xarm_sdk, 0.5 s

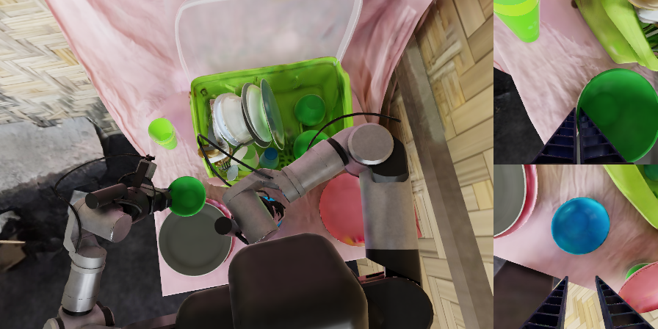R 194 -64 149, -2 -17 -98, 54 -83 13, 40. L 362 210 110, 34 -42 -84, -48 -85 23, 5. Camera 150 17 1076, 24 -5 -97, -22 -98 0
right.set_servo_cartesian([194.0, -63.9, 149.4, 172.2, 6.3, 32.1])
right.set_gripper_position(325)
left.set_servo_cartesian([362.3, 209.9, 110.3, 164.7, -29.2, -22.1])
left.set_gripper_position(45)

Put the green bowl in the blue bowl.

right.set_servo_cartesian([190.1, -109.7, 182.6, 174.2, 10.0, 34.2])
right.set_gripper_position(332)
left.set_servo_cartesian([311.7, 187.1, 116.0, 165.0, -29.1, -22.5])
left.set_gripper_position(0)
